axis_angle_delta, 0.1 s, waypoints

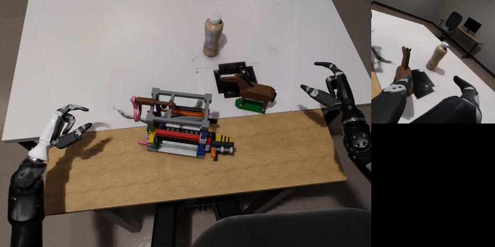R 556 -315 235, 68 70 -22, 70 -54 46, 62, tips -1 78 174, -2 153 179, -14 100 120, -32 100 120, -50 102 118. L 489 300 199, 22 -98 -1, 93 20 31, 32, tips -1 98 165, -5 146 174, 7 102 116, 26 106 115, 44 111 111. Camera 117 64 872, 44 -3 -90, -8 -100 0

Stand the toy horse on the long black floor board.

right position: 1.7 0.7 -6.2; rotation: 0.71 0.55 0.44 14.0; gripper: 6.7; thumb: 0.0 0.1 0.0; index: 0.0 -0.1 0.0; ring: 0.0 0.0 0.0
left position: -1.2 0.4 1.7; rotation: 0.38 -0.49 0.78 13.6; gripper: 3.8; thumb: 0.0 0.1 0.0; index: 0.0 -0.1 0.0
